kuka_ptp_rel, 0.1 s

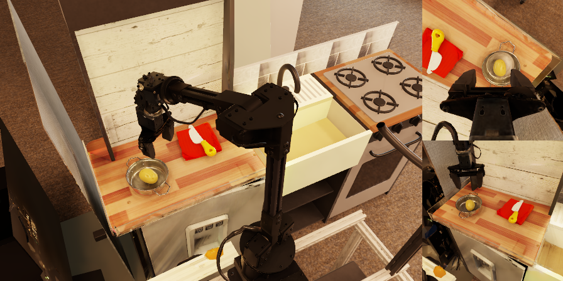R joints 18 6 16 1 68 -15, 291 94 134, 0 1 -100, -52 85 1, 55. Camera -227 221 718, 60 -29 -74, -44 -90 0

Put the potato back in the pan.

PTP_REL {A1 -0.07, A2 0.03, A3 0.04, A4 0.00, A5 -0.04, A6 -0.06}
GRIP(56.0)
